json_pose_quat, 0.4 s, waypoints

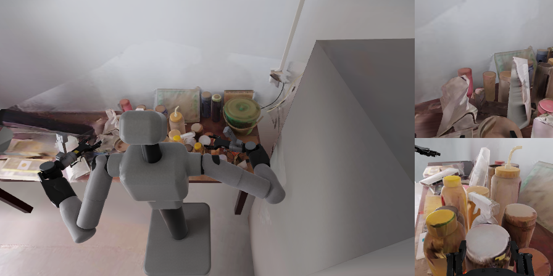R 304 -224 165, 37 91 -20, 93 -37 0, 68. L 262 421 227, 89 -38 -26, -39 -92 2, 70. Camera -480 -213 1179, 62 0 -78, 0 -100 0
{"right": {"position": [0.304, -0.224, 0.165], "rotation": [0.354, -0.644, -0.433, -0.522], "gripper": 0.068}, "left": {"position": [0.262, 0.421, 0.227], "rotation": [0.127, 0.778, -0.154, 0.595], "gripper": 0.070}}

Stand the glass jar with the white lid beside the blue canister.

{"right": {"position": [0.307, -0.231, 0.186], "rotation": [0.354, -0.644, -0.434, -0.521], "gripper": 0.054}}
